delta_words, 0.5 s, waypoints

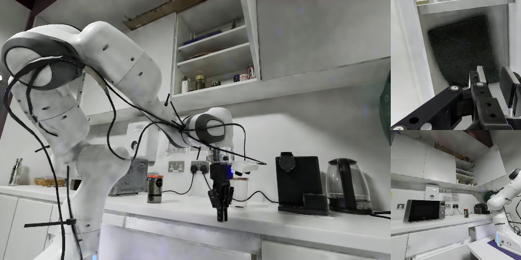R 89 114 637, 5 100 9, -59 10 -80, 20. Camera 529, -1 -25 97, 100 -3 0

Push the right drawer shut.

R left 5 down 8 near 57 tipnear 2 cw 38 tipleft 3 close 20
